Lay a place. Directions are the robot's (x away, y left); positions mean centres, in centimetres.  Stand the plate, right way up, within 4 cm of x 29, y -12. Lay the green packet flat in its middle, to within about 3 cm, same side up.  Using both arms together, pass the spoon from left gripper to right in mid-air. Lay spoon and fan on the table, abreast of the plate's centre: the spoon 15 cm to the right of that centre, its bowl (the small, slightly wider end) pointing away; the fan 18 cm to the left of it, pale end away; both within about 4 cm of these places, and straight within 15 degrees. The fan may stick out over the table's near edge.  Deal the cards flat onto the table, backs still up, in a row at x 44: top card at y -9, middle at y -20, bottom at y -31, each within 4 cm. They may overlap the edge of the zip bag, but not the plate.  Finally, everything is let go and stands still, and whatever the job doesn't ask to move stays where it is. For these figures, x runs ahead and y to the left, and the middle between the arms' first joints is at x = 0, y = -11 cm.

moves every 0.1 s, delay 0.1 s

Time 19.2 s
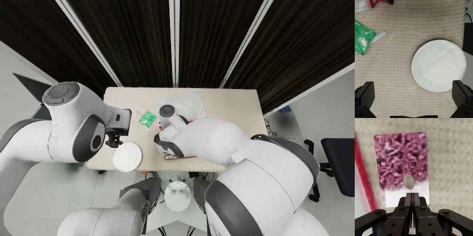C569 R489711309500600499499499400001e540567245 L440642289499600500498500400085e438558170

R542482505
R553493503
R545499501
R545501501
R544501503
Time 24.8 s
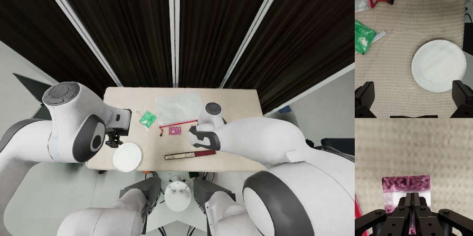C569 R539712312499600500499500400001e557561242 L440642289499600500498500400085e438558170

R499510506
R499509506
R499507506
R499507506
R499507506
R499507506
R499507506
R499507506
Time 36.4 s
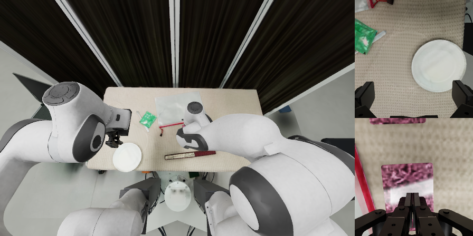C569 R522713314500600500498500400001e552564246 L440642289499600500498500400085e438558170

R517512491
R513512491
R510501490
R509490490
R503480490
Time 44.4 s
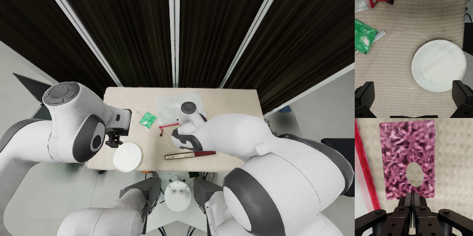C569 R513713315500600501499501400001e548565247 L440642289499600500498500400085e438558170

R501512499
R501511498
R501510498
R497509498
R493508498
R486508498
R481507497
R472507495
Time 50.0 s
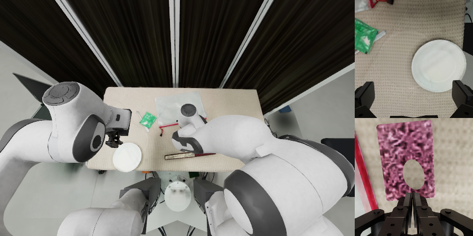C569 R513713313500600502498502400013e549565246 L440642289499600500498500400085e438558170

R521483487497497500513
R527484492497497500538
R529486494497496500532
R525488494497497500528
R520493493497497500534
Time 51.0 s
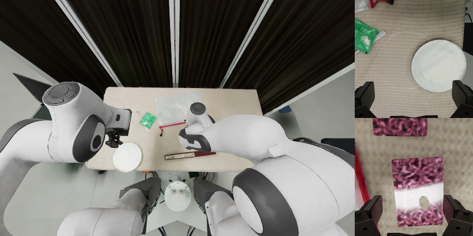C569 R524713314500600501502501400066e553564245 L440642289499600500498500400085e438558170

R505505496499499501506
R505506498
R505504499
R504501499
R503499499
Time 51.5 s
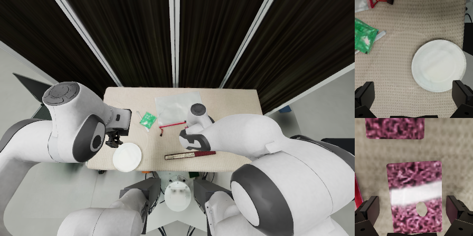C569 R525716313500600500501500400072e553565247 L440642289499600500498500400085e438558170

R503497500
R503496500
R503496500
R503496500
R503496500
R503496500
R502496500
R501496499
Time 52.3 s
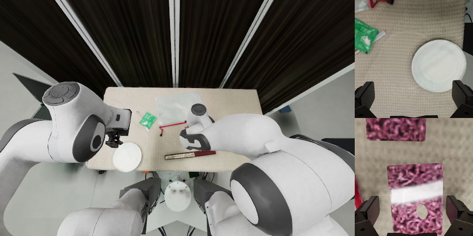C569 R525716313500600500502500400072e553565247 L440642289499600500498500400085e438558170

R500497498
R500497498
R500497498
R500497498
R500497498
R500497498
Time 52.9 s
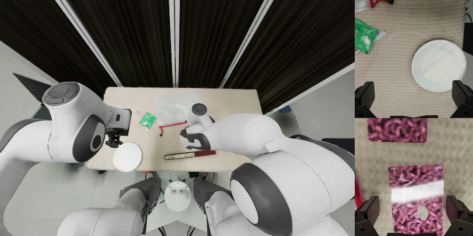C569 R525716313500600500503500400072e553565247 L440642289499600500498500400085e438558170

R500497498
R500497498
R500497497
R500498497
R500499498
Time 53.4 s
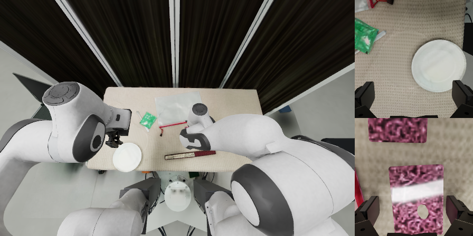C569 R525715313499600500503500400072e553565247 L440642289499600500498500400085e438558170

hold
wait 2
R499501499499500500495
R500501499499500500495
R500500499499500500491
R500500499499500499494
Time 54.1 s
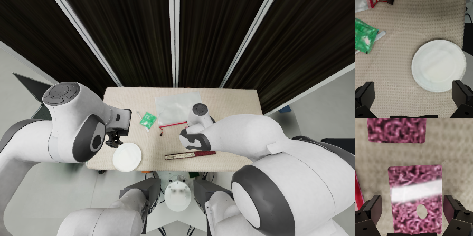C569 R525715313499600500502500400066e553564246 L440642289499600500498500400085e438558170

R500500499499500499491
R500501499499500499495
R500501498499500499492
R500502498499500499495
R501502498499500499491
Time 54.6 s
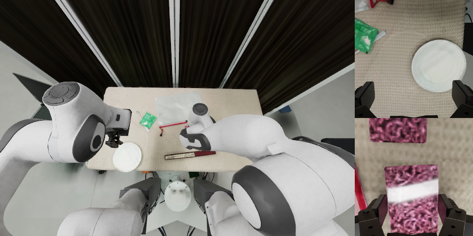C569 R525714314499600501503501400051e553564246 L440642289499600500498500400085e438558170

R501504497499500499495
R501503498
R501504498
R501504498
R501504498
R501504498
R501504498
R500504498
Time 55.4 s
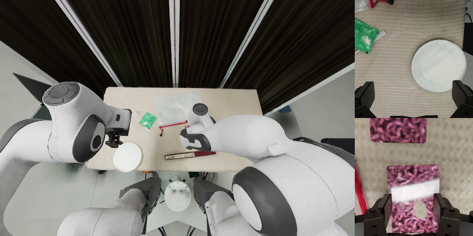C569 R525714313499600501503501400046e553564245 L440642289499600500498500400085e438558170

R500504498
R500504498
R500504498
R500504498
R500504498
R500504498499500500512
R500504498499500500512
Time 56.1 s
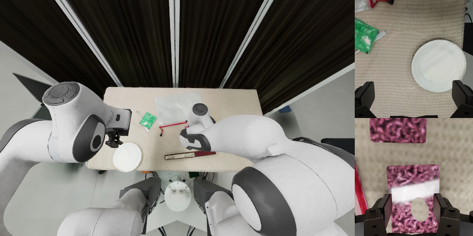C569 R525714313499600501503501400049e553564246 L440642289499600500498500400085e438558170

R500504498499500500520
R499502501499500500512
R498502502500500500511
R498502503500499500500
R498501504
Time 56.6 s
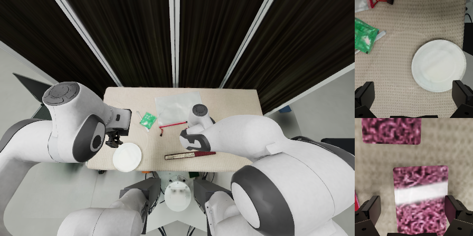C569 R526716312500600499503499400069e553564246 L440642289499600500498500400085e438558170

R498501504
R498501504
R498501504
R498501504
R498501504
R498501504
R498501504
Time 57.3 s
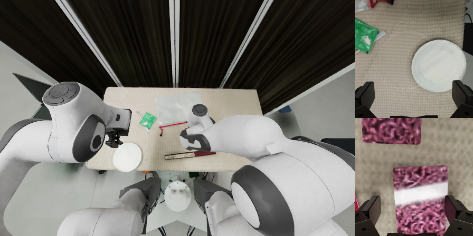C569 R526716312500600499504499400069e553564246 L440642289499600500498500400085e438558170

R498501504
R498501503
R499500502
hold
hold
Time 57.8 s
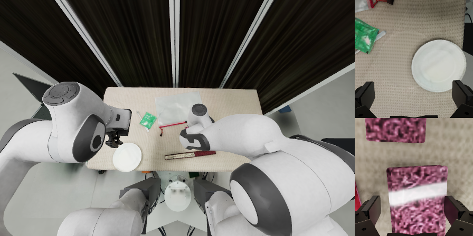C569 R525716313500600499504499400069e552565247 L440642289499600500498500400085e438558170

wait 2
R500497499
R500496499
R500496497500499500500
R500496494
R501497492
R502497490
R502497490
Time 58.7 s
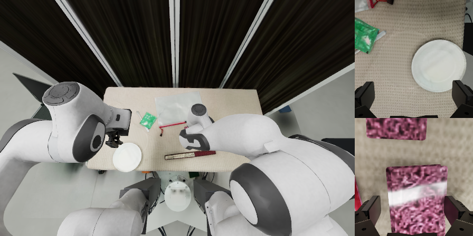C569 R525716313500600500504500400069e552565247 L440642289499600500498500400085e438558170

R503497491
R503497492
R503496492
R503496492
R503496492
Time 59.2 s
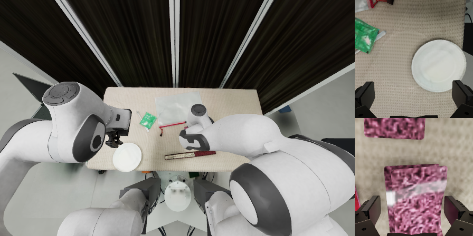C569 R525716312500600499505499400069e552565247 L440642289499600500498500400085e438558170

R503496492
R503496492
R503496492
R503497494
R502497497
R501498499
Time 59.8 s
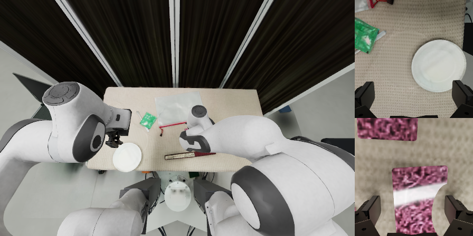C569 R525716310500600499505499400069e552564246 L440642289499600500498500400085e438558170

R500498501
R500498503
R500498503
R500498503
R500498503
R500498503
R500498503
R500498503
R500498503
R500498503
R500499502
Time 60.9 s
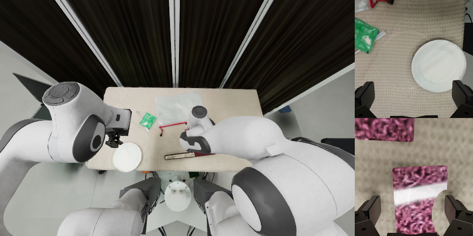C569 R525716310500600499505499400069e553564245 L440642289499600500498500400085e438558170

R500499502
hold
hold
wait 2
R500500501500499500510
R500500500500499500510
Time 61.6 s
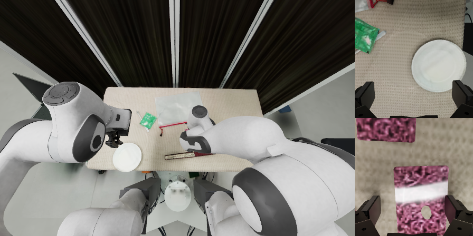C569 R525715310500600500505500400071e553564245 L440642289499600500498500400085e438558170

R500500498500499500507
R500500495
R500500492
R500501490
R500500491
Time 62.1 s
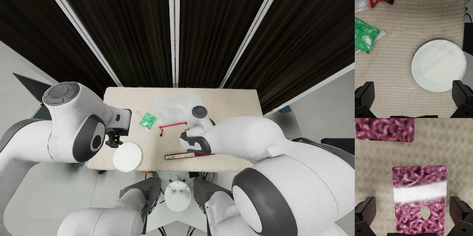C569 R525716309500600499505499400079e553564245 L440642289499600500498500400085e438558170

R500500493
R500499495
R500499497
R500499497
R500500497
R500500497
R500500497
R500500497
R500500497
R500500497
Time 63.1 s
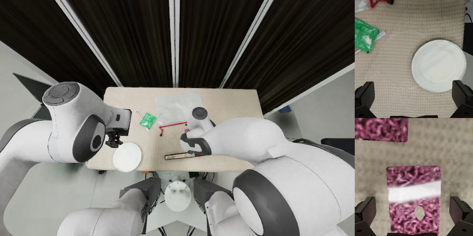C569 R525716308500600500506500400079e553563244 L440642289499600500498500400085e438558170

R499499498
hold
hold
hold
hold
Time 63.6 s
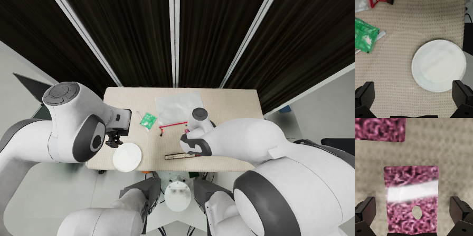C569 R525715307500600500506500400079e553563244 L440642289499600500498500400085e438558170

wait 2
R499501500500500500491
R499501500500500500491
R499501500500500500486
R499501500500500500492
R499501500500500500489
R499501500500500500495
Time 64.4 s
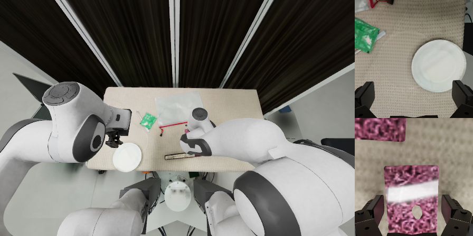C569 R525715307500600500506500400061e553563244 L440642289499600500498500400085e438558170

R499501500500500500491
R500501499499500500494
R500501499499500500489
R500502499499500500492
R500502499499500500492
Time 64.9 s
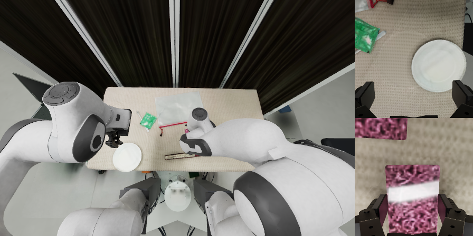C569 R525715308500600500506500400054e553563243 L440642289499600500498500400085e438558170

R500502499499500500492
R500502499
R500502499
R500502499
R500502499
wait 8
R501492499
R501482500
R486477500
R473473503
R474475505
R467480506
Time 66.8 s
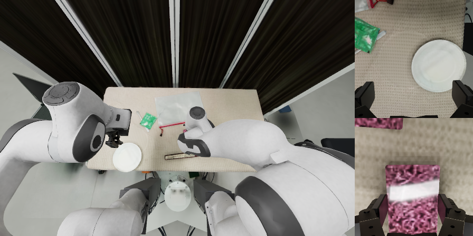C569 R521713306500600498507498400054e552562242 L440642289499600500498500400085e438558170

R462485506502503500490
R461488506502503500490
R458491507501503500490
R460494508
R463496509
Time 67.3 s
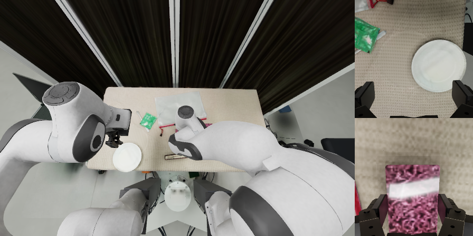C569 R506709306499600498507498400054e548562241 L440642289499600500498500400085e438558170

R469498510
R479503509
R486506509
R492508509
R494507510502502499490
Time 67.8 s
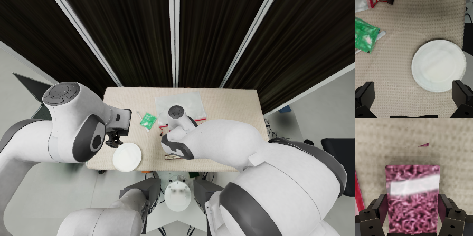C569 R498712306499600497506497400054e545565244 L440642289499600500498500400085e438558170

R494506511503502499490
R495503512504501499490
R496502512504501499490
R498503513505501500490
R499503513505501500490
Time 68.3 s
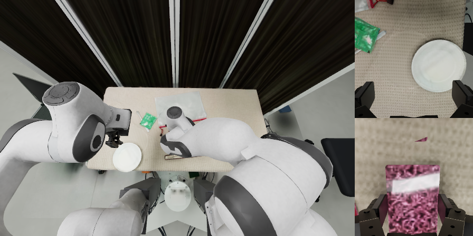C569 R497715305500600495505495400054e543566246 L440642289499600500498500400085e438558170

R499501514505500500490
R499501514505500500490
R499501514505500500490
R499501514505500500490
R499501514505500500490
R499501514505501500490
R499501514505501500490
R499501514505501500490
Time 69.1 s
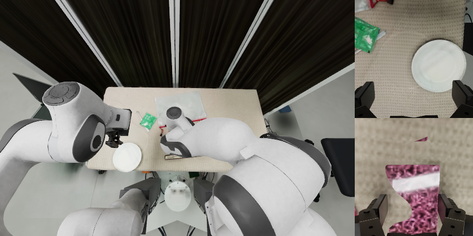C569 R497715305500600496505496400054e543567246 L440642289499600500498500400085e438558170

R499498514505500500490
R499494514504500501490
R499495514504500501490
R499495515504500501490
R499496515504500501490
R499496516504500501490
R499497516504500501490
R499497517504500501490
R499498517504500501514
R499498517504500501500
R499498517504500501507
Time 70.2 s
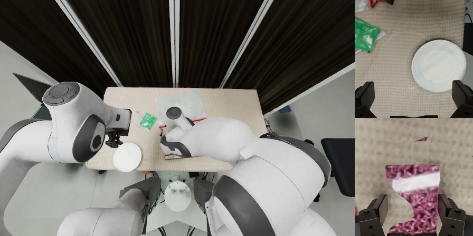C569 R497715305500600496505496400062e543567246 L440642289499600500498500400085e438558170

R499498516504500501500
R500497514504500500504
R500497512504500500508
R500497509504500500506
R499497508504500500500
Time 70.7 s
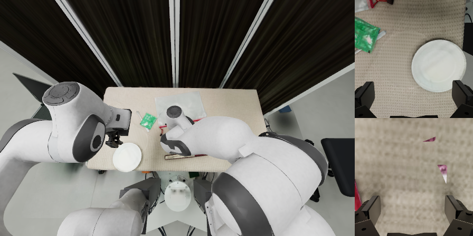C569 R497715307500600497504497400068e543567247 L440642289499600500498500400085e438558170

R499497507503500500500
R499497507503500500500
R499497507503500500500
R499497507503500500500
R499497507503500500500
R499497507503500500500
R499497506503500500500
R499487503
R499476500
R500465498
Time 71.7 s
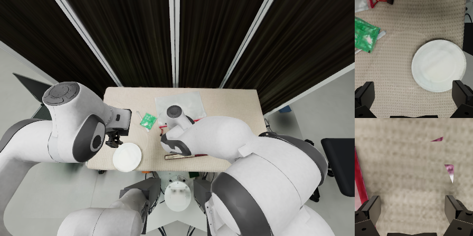C569 R497714310499600499505499400069e543567246 L440642289499600500498500400085e438558170

R501456495
R504462488499492499500
R507473482498484499500
R511484477498477500500
R514491476497473500500
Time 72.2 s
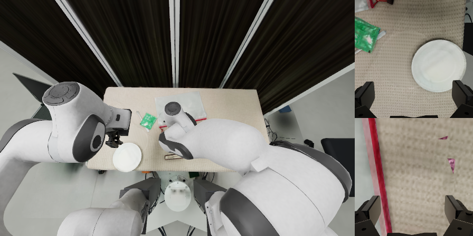C569 R496704310500600502516502401069e545563241 L440642289499600500498500400085e438558170

R516494476497472500500
R516493478498471500500
R515492479499471500500
R514491479499471500500
R514491480500471500500
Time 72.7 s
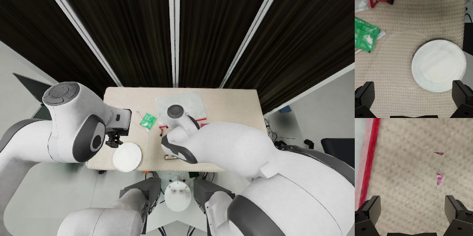C569 R499705305500600500550500413069e547561238 L440642289499600500498500400085e438558170

R514492480500471501500
R514492481500470501500
R515492481500470501500
R515492482500471501500
R514493481501471501500
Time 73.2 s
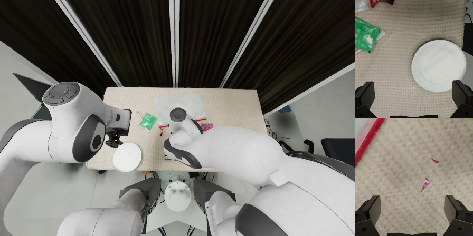C569 R502704301500600499575499434069e549559236 L440642289499600500498500400085e438558170

R514493481501471501500
R514493481501471501500
R514493481500471500500
R514493481500471500500
R513493483500474501500 L492512496
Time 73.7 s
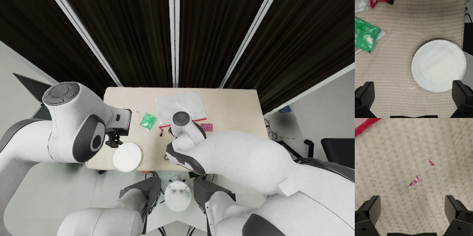C569 R505704297500600499594499465069e551557233 L440642289499600500498500400085e438558170

R513493484500477501500 L484524493
R512493485501479501500 L477536490
R510494487501485501500 L478531492
R510494486500486501500 L476533491
R510494486500485501500 L475534491
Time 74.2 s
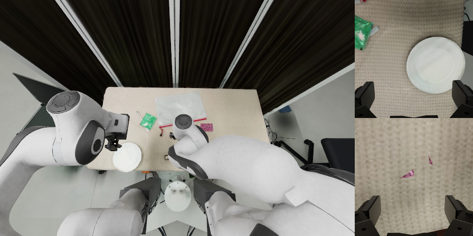C569 R507703293501600499600499493069e552556230 L435651285500600498499498400085e438558170

R511494486500483501500 L472538490
R510494488500487501500 L477530492
R510495488500486501500 L476531492
R510495487501485501500 L475533492
R511495486501483501500 L472538491
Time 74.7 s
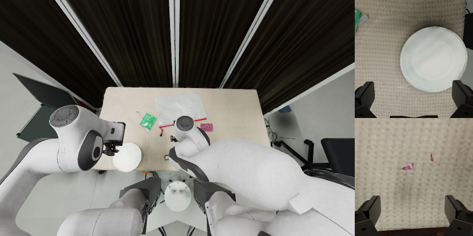C569 R509703291500600499599500511069e552555228 L427663282500600499499499400085e438558171

R510495487500487501500 L477531493501501500500
R511495487500487500500 L476533492
R511494488501485500500 L475535492
R512495487501483500500 L472539491
R511495488500487501500 L477532492
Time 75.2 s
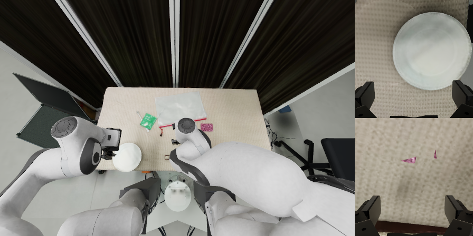C569 R510703289501600499596500530069e552555226 L419675278501600500500500400085e438556176

R511495487500487501500 L476533491
R511495487500485501500 L475535492
R512495487501483500500 L472539490
R511495488501487500500 L477532492
R511495488501487500500 L476534491
